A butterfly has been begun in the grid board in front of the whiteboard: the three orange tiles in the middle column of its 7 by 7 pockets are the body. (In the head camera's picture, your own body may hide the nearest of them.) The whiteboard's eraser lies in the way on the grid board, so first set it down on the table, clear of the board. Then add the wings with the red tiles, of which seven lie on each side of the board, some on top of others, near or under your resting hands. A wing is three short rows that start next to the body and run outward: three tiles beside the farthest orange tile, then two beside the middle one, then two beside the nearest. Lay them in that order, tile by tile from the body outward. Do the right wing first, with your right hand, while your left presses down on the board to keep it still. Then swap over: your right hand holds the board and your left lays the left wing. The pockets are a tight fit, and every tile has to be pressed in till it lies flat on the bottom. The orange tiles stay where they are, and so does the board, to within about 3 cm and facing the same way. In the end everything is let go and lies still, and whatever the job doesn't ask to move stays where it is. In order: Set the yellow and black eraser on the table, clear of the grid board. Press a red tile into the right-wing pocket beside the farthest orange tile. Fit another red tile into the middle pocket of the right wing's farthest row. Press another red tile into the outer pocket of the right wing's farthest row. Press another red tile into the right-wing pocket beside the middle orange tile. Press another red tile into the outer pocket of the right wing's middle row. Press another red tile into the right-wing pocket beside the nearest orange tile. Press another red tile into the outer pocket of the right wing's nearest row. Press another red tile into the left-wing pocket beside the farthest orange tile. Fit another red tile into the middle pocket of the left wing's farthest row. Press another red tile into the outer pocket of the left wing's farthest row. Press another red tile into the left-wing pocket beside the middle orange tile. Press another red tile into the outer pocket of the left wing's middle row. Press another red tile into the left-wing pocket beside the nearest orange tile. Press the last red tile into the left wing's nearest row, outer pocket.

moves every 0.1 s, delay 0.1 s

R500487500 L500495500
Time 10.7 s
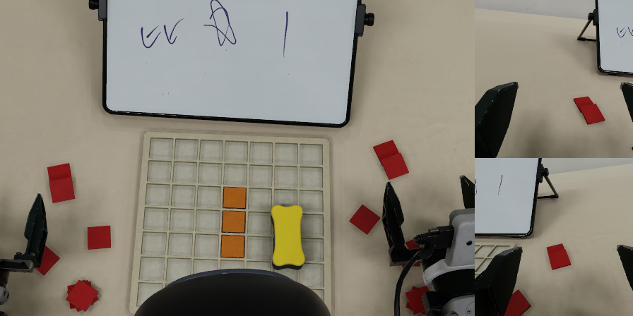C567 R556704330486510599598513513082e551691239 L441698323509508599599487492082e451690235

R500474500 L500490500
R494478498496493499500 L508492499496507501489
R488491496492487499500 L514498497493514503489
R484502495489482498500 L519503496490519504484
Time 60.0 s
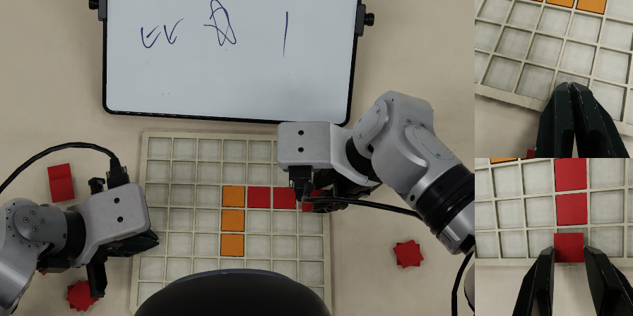C567 R525715328461592491508513599025e560662291 L481715315568571517524501403003e433677265

L500503497
L500503497
L500503497
L500503497
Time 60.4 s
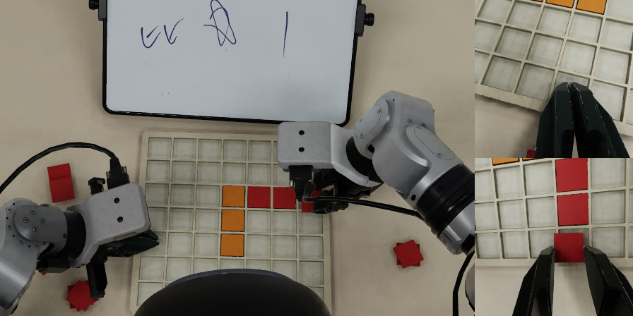C567 R525715328461592491508513599025e560662291 L481715315568571517524501403003e433677265

R500500502 L500503497
R500501503 L500503497
R500501504 L500503497
R499501503 L500503497
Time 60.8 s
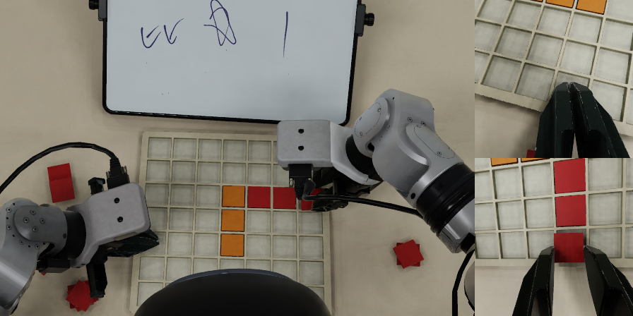C567 R525715329461591491507513599025e560662292 L481715315568571517524501403003e433677265

R499501503 L500503497
R499501503 L500503497
R498501503 L500503497
R498501502 L500503497
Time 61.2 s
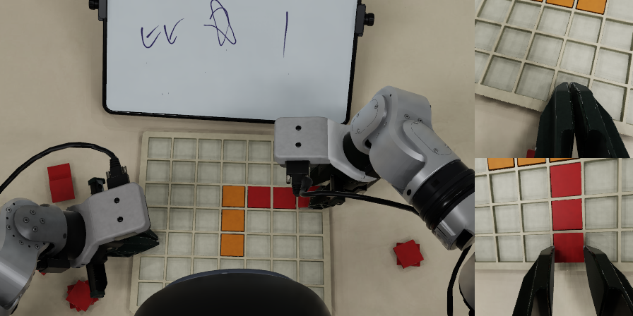C567 R524715330460591490508514599025e559662292 L481715315568571517524501403003e433677265

L500503497
L500503497
L500503497
L500503497
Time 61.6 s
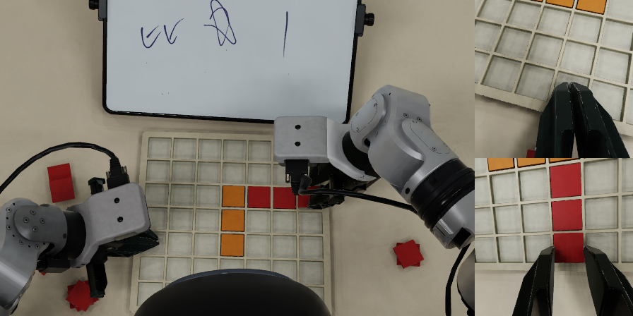C567 R524715330461591490508514599025e558662292 L481715315568571517524501403003e433677265

L500503497
L500503497
L500503497
L500503497
R500500500500500500514 L500503497
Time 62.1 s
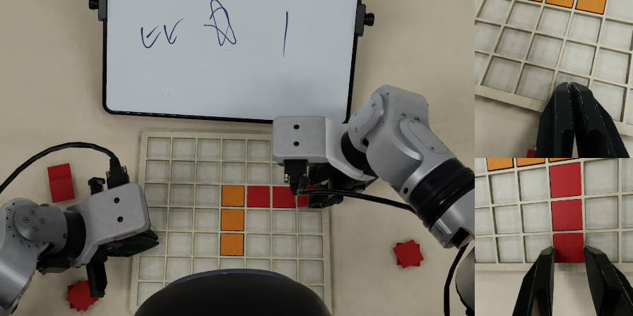C567 R524715330461592491508513599026e558662293 L481715315568571517524501403003e433677266

R500500500500500500510 L500503497
R501500500499500500505 L500503497
R502499500 L500503497
R502500500 L500503497
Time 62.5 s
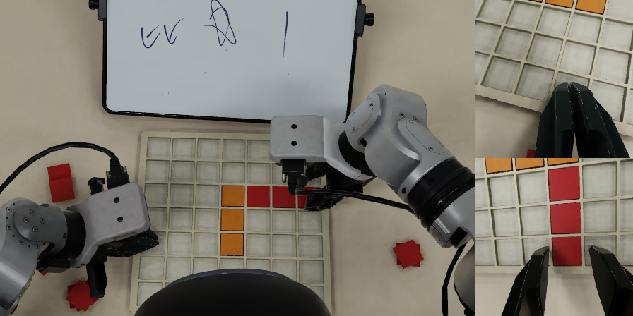C567 R523715331461591491507513599034e558662293 L481715315568571517524501403003e433677266

R502500499 L500503497
R502496499 L500503497
R501491499 L500503497
R500492500 L500503497
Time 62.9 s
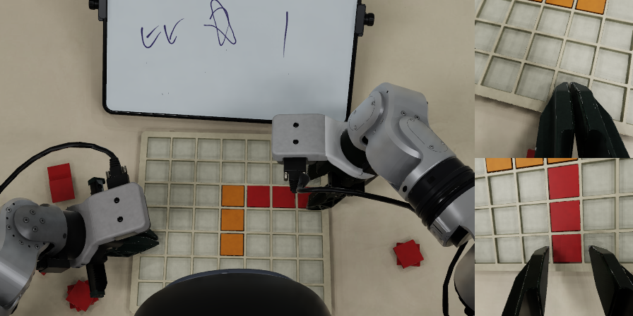C567 R524714330461592491508513599034e558661293 L481715315568571517524501403003e433677266

R499496500 L500503497
L500503497
L500503497
L500503497
L500503497
L500503497
L500503497
R497504499501500500475 L500503497
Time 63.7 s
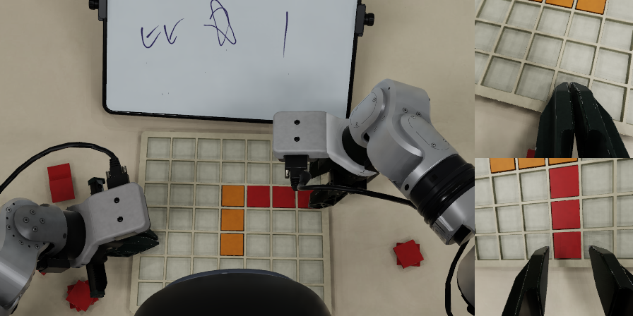C567 R524713330461592491508513599034e558661293 L481715315568571517524501403003e433677266

R495508498501500500475 L500503497
R495510498500500500488 L500503497
R497509498 L500503497
R500508499 L500503497
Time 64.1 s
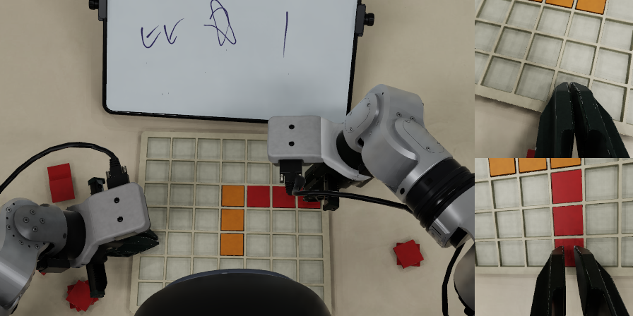C567 R522715330461592491507513599009e558662293 L481715315568571517524501403003e433677266

R501507499 L500503497
R501505499 L500503497
R501505499 L500503497
R501499498 L500503497
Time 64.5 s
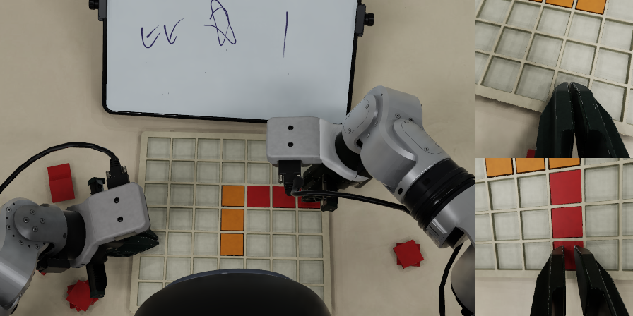C567 R522715330460591491507513599009e558662293 L481715315568571517524501403003e433677266

R501493498 L500503497
R503489499500504501500 L500503497
R505487501501507502500 L500503497
R509490502502513505500 L500503497
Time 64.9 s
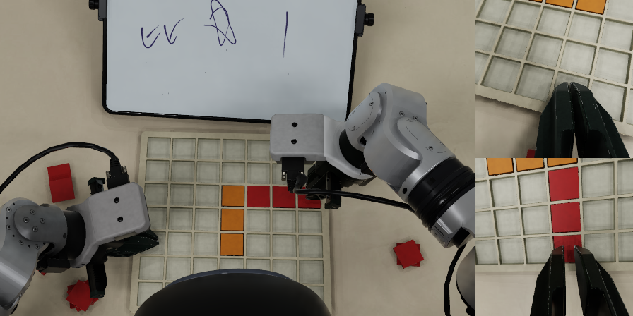C567 R524712330460591493511513599009e560661292 L481715315568571517524501403003e433677266

R512494503503518506500 L500503497
R514496504503521507509 L500503497
R513496505504521507509 L500503497
R514497506505521507510 L500503497
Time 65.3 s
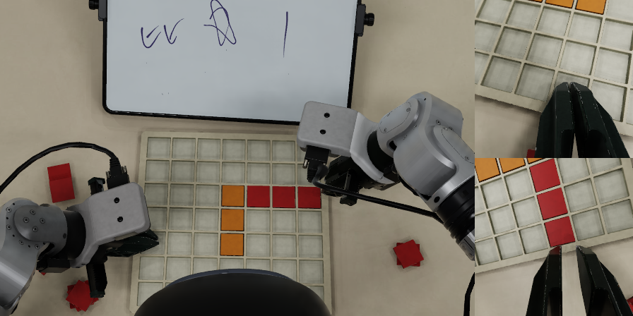C567 R531711332453588508537511592018e565662287 L481715315568571517524501403003e433677266

R515497506506521506506 L500503497
R515496506506521506509 L500503497
R515496506507521505507 L500503497
R515497506507521505510 L500503497
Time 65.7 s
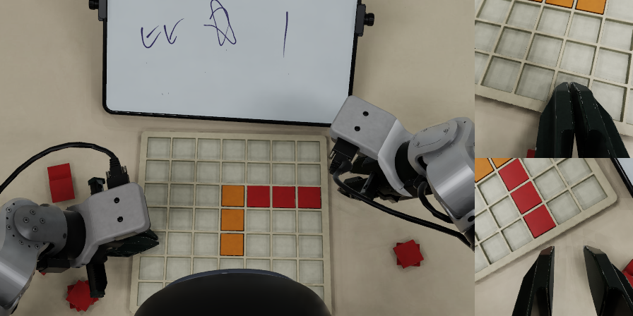C567 R536711333452584524556509582028e569665282 L481715315568571517524501403003e433677266

R516496507507521505507 L500503497
R517496507508522504509 L500503497
R517497506508521503507 L500503497
R516498505508521503509e503512483 L500503497
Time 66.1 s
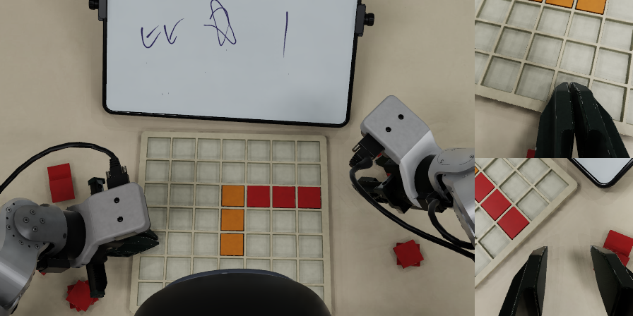C567 R542711335457580543575506565040e571669276 L481715315568571517524501403003e433677266

R517498506508521502507 L500503497
R515501505507519502500 L500503497
R513502504506516502500 L500503497
R512502503505514501500 L500503497
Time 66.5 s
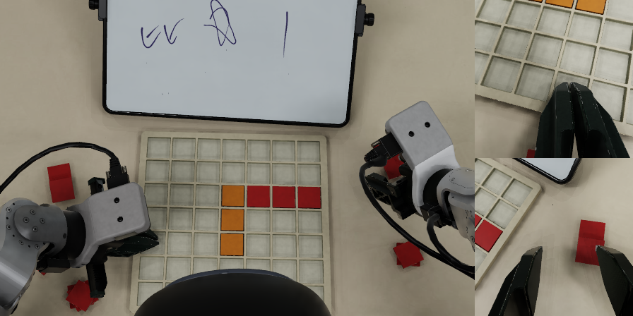C567 R547712337467574558589504546046e571674271 L481715315568571517524501403003e433677266

R508501501504508500500 L500503497
R506503499502505499500 L500503497
R505506499502505499500 L500503497
R505508499502505499500 L500503497
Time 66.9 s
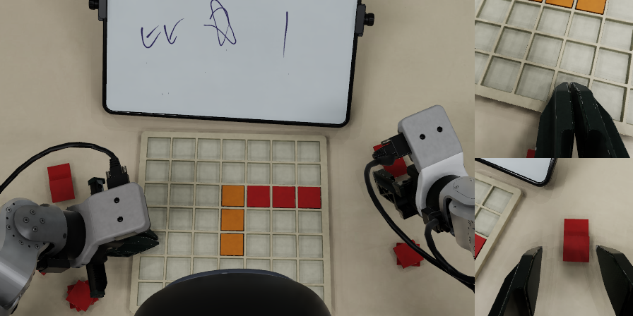C567 R550713338472572564593503538046e570677268 L481715315568571517524501403003e433677266

R505508499502505499500 L500503497
R505506499502504499500 L500503497
R504504499 L500503497
R503503498 L500503497
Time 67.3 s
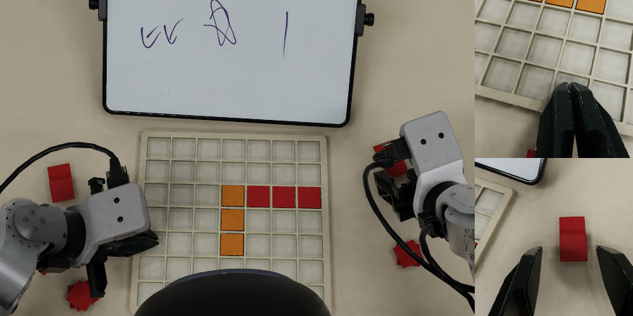C567 R550714338474570567594503533046e569678267 L481715315568571517524501403003e433677266

R502503498 L500503497
R502503497 L500503497
R502503497 L500503497
R501502498 L500503497
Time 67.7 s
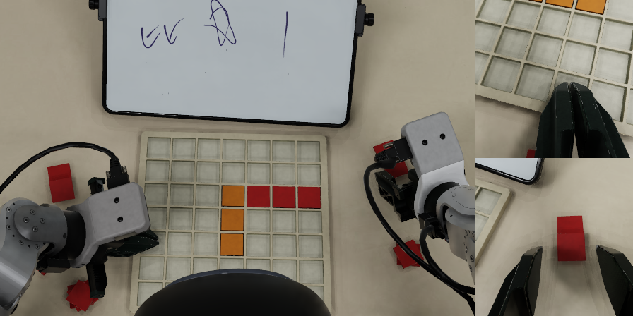C567 R551715338475570566594503533046e569679267 L481715315568571517524501403003e433677266

L500503497
L500503497
R500503502499499500493 L500503497
R501506504499499500493 L500503497
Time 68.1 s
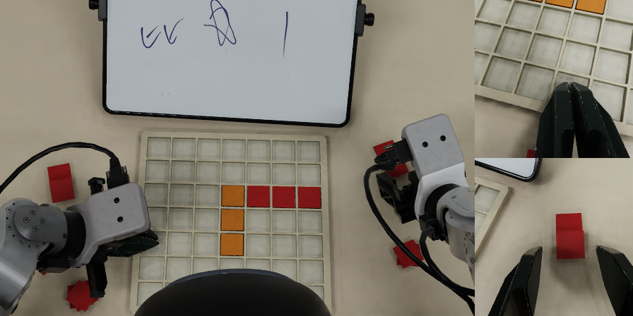C567 R551715338475570567594502533042e569679267 L481715315568571517524501403003e433677266

R501507503498499500493 L500503497
R501505501 L500503497
R499502501499499500495 L500503497
L500503497
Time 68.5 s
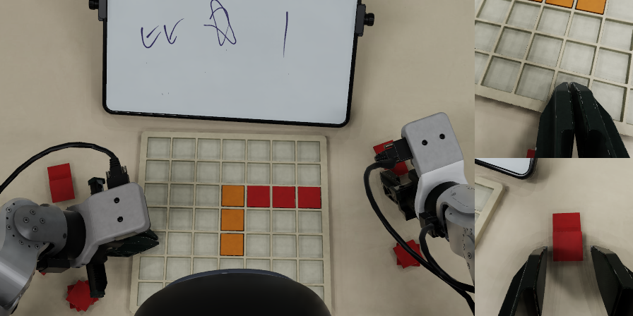C567 R551717339475571566594502533035e568678268 L481715315568571517524501403003e433677266

L500503497
L500503497
L500503497
L500503497
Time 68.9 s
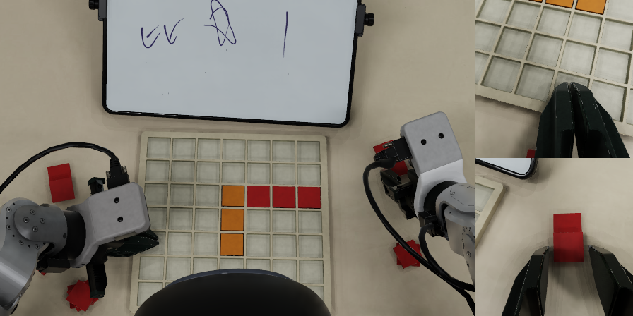C567 R551717339475571565594502534034e568678268 L481715315568571517524501403003e433677266

R501500500500500500479 L500503497
R501500500500500500479 L500503497
R500499500501500500489 L500503497
R500500500500500500490 L500503497
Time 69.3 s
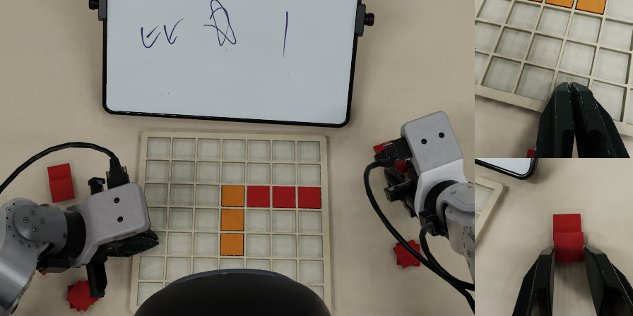C567 R551717339475571565594502534025e569678268 L481715315568571517524501403002e433677266

R500500500500500500490 L500503497
R500497499 L500503497
R500493499 L500503497
R496487498499497500490 L500503497
R491483498498494500490 L500503497
R483486495496488500490 L500503497
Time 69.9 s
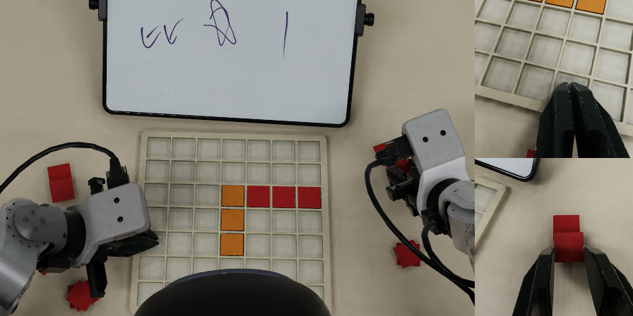C567 R551713339474572564593501536025e570676269 L481715315568571517524501403002e433677266

R477491491494483501490 L500503497
R474497487492480500490 L500503497
R473500487492480500490 L500503497
R473502487492480499490 L500503497
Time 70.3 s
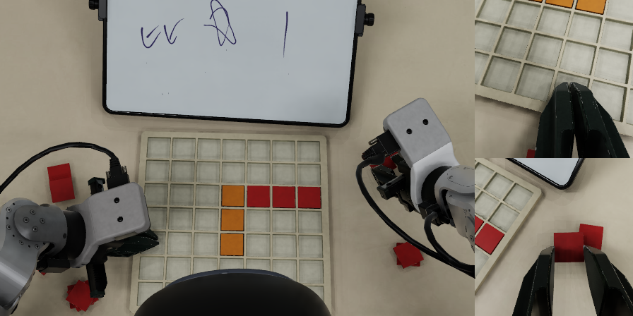C567 R543710336462576552583503556025e571672273 L481715315568571517524501403002e433677266

R474503487492480498490 L500503497
R476503488492480497490 L500503497
R477503489492480497490 L500503497
R478504488493481496490 L500503497
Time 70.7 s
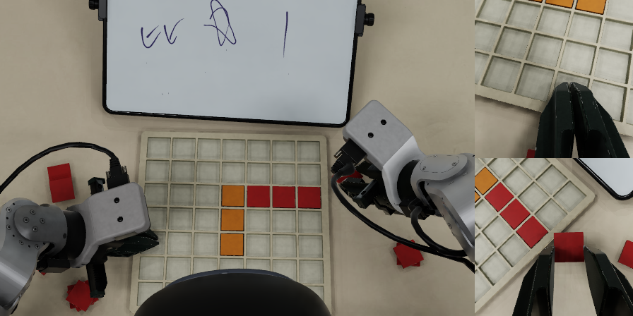C567 R532709332452582532564507577025e570667279 L481715315568571517524501403002e433677266

R479505488493481495490 L500503497
R479504488494481495490 L500503497
R477504488494480495490 L500503497
R478505488494481495490 L500503497
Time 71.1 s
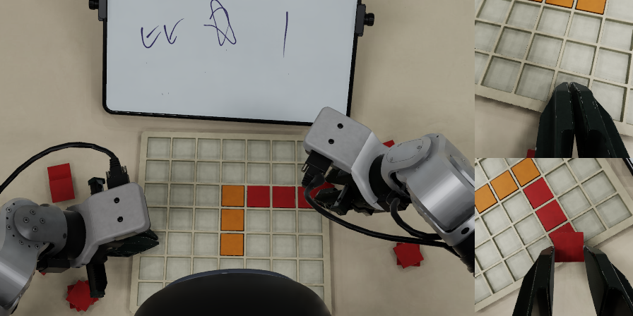C567 R525710328451586517546508588024e567664284 L481715315568571517524501403002e433677266

R478505489494481494490 L500503497
R479506489495481494490 L500503497
R481505491496482494490 L500503497
R487505493497488496490 L500503497
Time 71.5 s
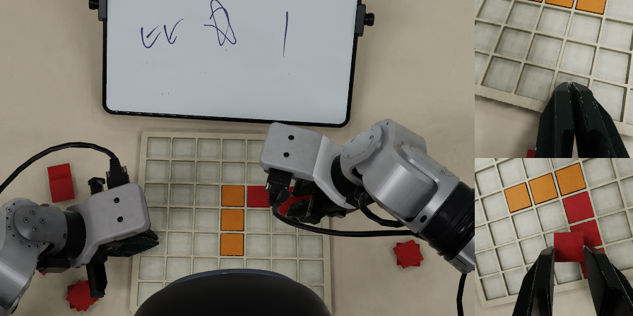C567 R517711324455589501524511596024e562662290 L481715315568571517524501403002e433677266

R490504495498490497490 L500503497
R490503496498491497490 L500503497
R489502498499492497490 L500503497
R491502499499493498490 L500503497
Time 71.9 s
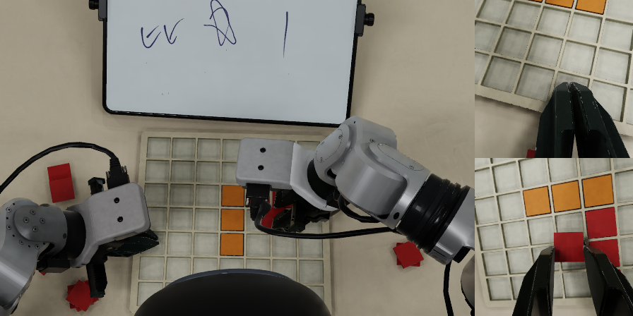C567 R513712322459591493513513598024e559661292 L481715315568571517524501403002e433677266

R493502499499494498490 L500503497
R495501500500496499490 L500503497
R496502502 L500503497
R496504504 L500503497
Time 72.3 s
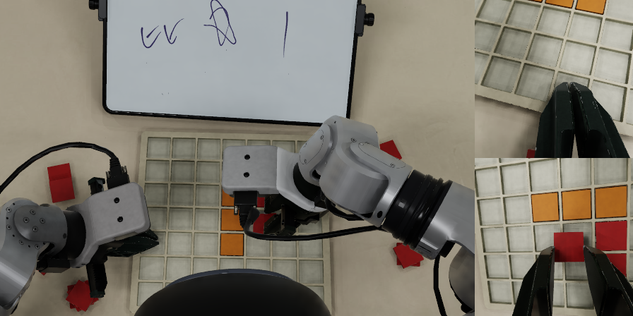C567 R511714321461592490507514599024e556661294 L481715315568571517524501403002e433677266

R496504505 L500503497
R497502504 L500503497
R499500503 L500503497
R499500502 L500503497
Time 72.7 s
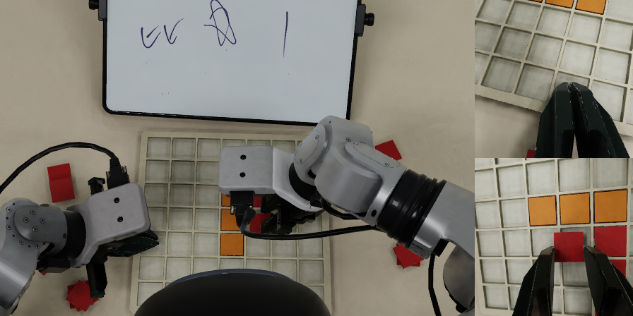C567 R510715321461592490507514599024e555662294 L481715315568571517524501403002e433677266

R499500502 L500503497
R499499502 L500503497
L500503497
L500503497
L500503497
L500503497
R499500502 L500503497
R499502503 L500503497
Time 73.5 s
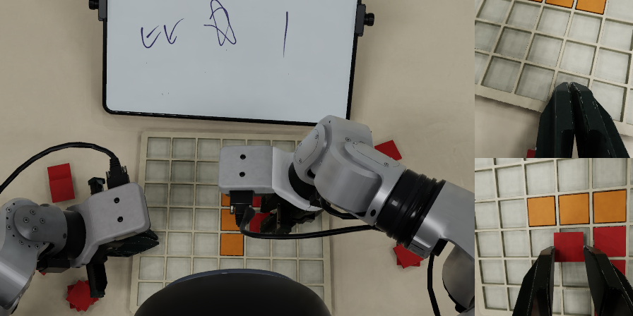C567 R510715322461592490507514599025e555662294 L481715315568571517524501403002e433677266

R499501504 L500503497
R499500505 L500503497
R499500504 L500503497
R499501503 L500503497
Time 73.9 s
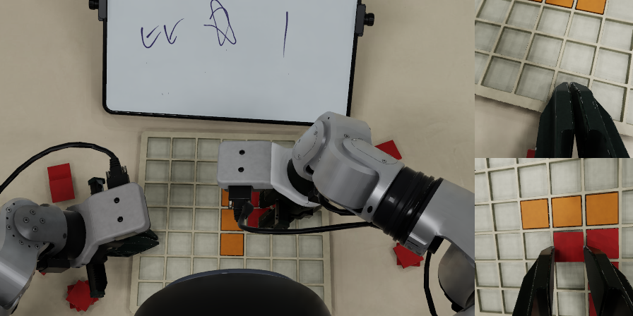C567 R510715323460591490508514599025e554662295 L481715315568571517524501403002e433677266

R498500503 L500503497
R498500502 L500503497
R499500502 L500503497
R499500502 L500503497
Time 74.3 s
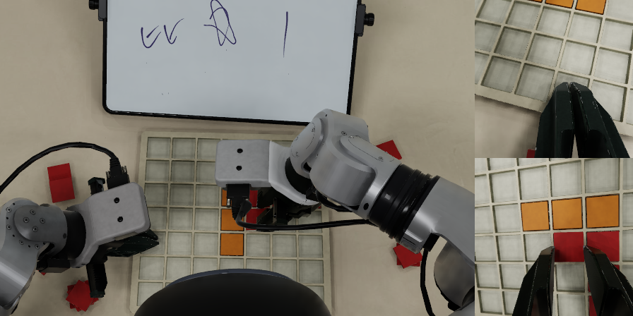C567 R509715323461591489508515599025e553662295 L481715315568571517524501403002e433677266

R499500502 L500503497
R499500502 L500503497
R499500502 L500503497
L500503497
L500503497
L500503497
R499500501501500500514 L500503497
R499500501501500500510 L500503497
R500500500500500500505 L500503497
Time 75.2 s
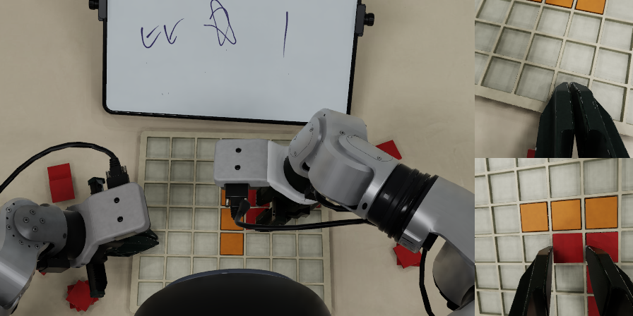C567 R509715324461592491507513599034e553662295 L481715315568571517524501403002e433677266

R501500498 L500503497
R501500498 L500503497
L500503497
R501496499 L500503497
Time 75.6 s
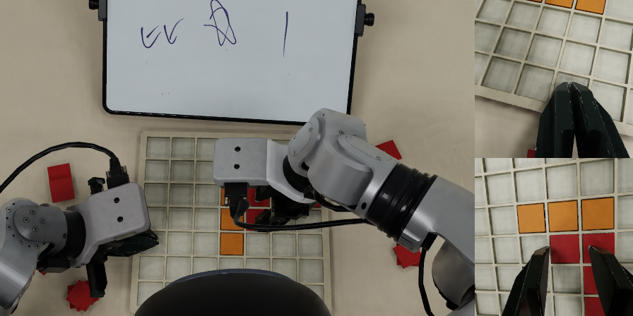C567 R509715324461592491507513599034e553661295 L481715315568571517524501403002e433677266

R501491499 L500503497
R500492499 L500503497
R498495499 L500503497
R498498499 L500503497
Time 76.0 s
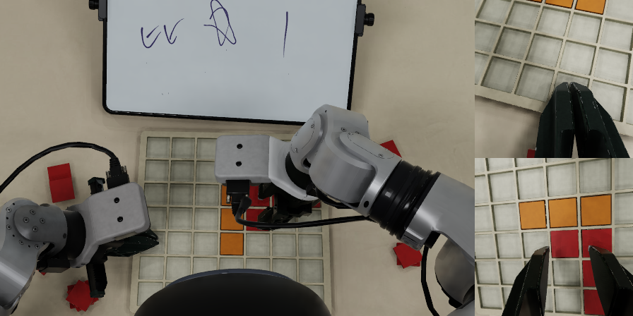C567 R510713324462592491508513599034e554661295 L481715315568571517524501403002e433677266

R498498499 L500503497
R498498499 L500503497
R498498499 L500503497
R499498500 L500503497
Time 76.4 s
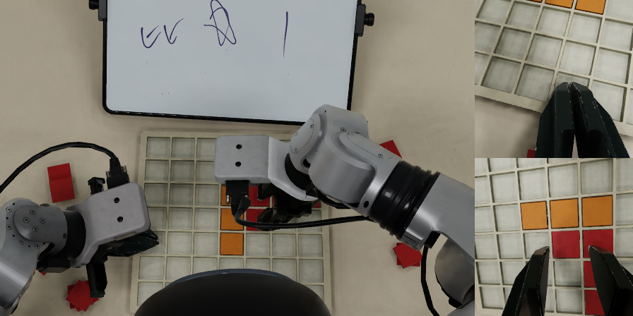C567 R509713324461592491507513599034e554661295 L481715315568571517524501403002e433677266

L500503497
L500503497
L500503497
L500503497
R497505499501500500476 L500503497
R495509497500500500476 L500503497
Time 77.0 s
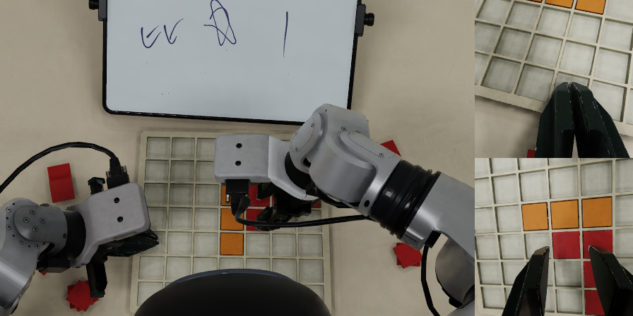C567 R509713323461591490507513599017e553661295 L481715315568571517524501403002e433677266

R496511497500500499487 L500503497
R499510499 L500503497
R502509500 L500503497
R502508499 L500503497
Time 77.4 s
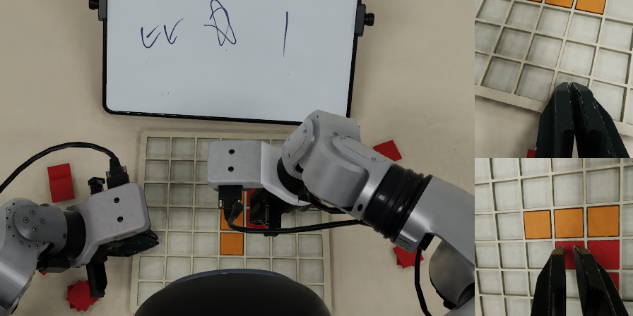C567 R507715323460591490507514599008e553662295 L481715315568571517524501403002e433677266

R502506499 L500503497
R502505499 L500503497
R502499499 L500503497
R502494499 L500503497
R506490498501504500500 L500503497
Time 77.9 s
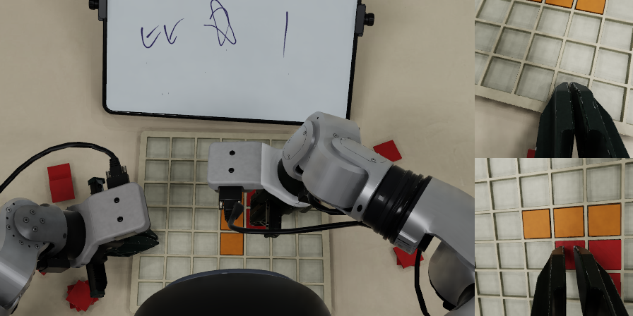C567 R508714323461592491508513599008e554662294 L481715315568571517524501403002e433677266

R510489497501507501500 L500503497
R518491495502514503505 L500503497
R523494493502519504500 L500503497
R526496491503522504509 L500503497
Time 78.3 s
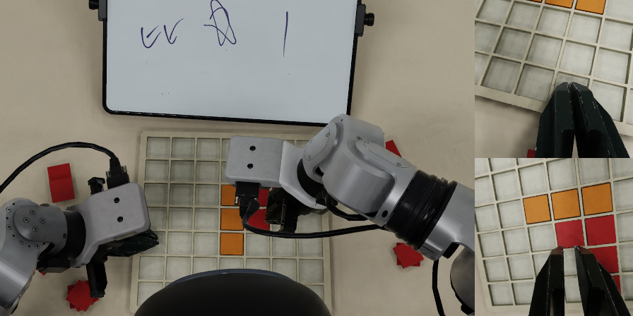C567 R516712321458591500526512596014e561663290 L481715315568571517524501403002e433677266

R525495493504522504507 L500503497
R526495494505522503510 L500503497
R527495495506522503507 L500503497
R528496494506522503510 L500503497
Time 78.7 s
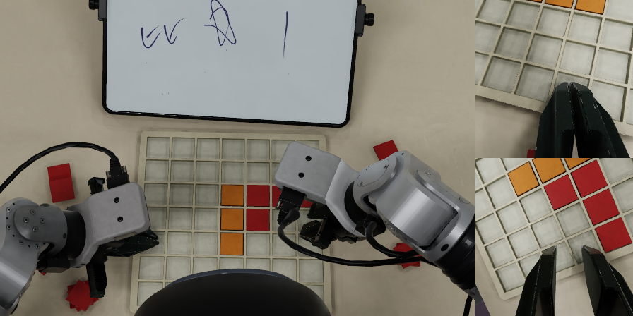C567 R526711318457589516551510586026e568668280 L481715315568571517524501403002e433677266

R529496495506522503508 L500503497
R530496496506522502511 L500503497
R531497496506523501507 L500503497
R531499494506523501510 L500503497
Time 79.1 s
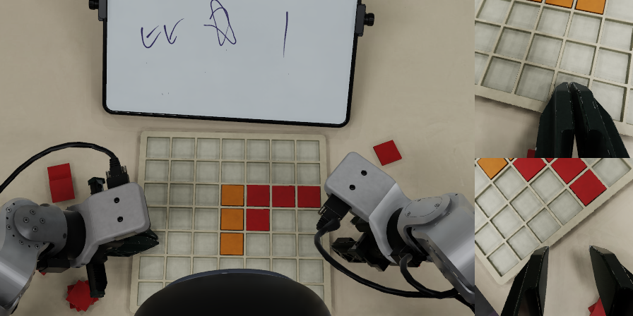C567 R536711316460586530570507571038e572672270 L481715315568571517524501403002e433677266

R530500493506522500507e505509469 L500503497
R522499496505515499500e506501479 L500503497
R516500496503511500500 L500503497
R514503495503511500500 L500503497
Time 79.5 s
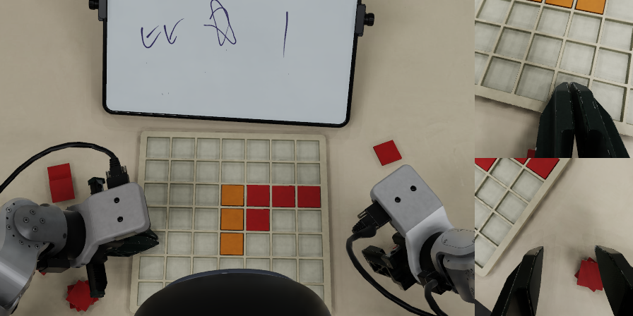C567 R545711315468584545584503554044e573676261 L481715315568571517524501403002e433677266

R516505494502512500500 L500503497
R513504494502510500500 L500503497
R512506494500507499500e505495486 L500503497
R509508494500505499500e507492487 L500503497
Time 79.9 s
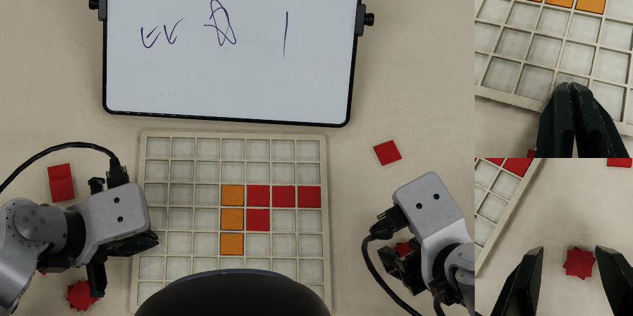C567 R549711314473582551590502544044e573677257 L481715315568571517524501403002e433677266

R506509495499505500500 L500503497
R504510494499505501500 L500503497
R506511493499505500500 L500503497
R506509494499504500500e504494490 L500503497
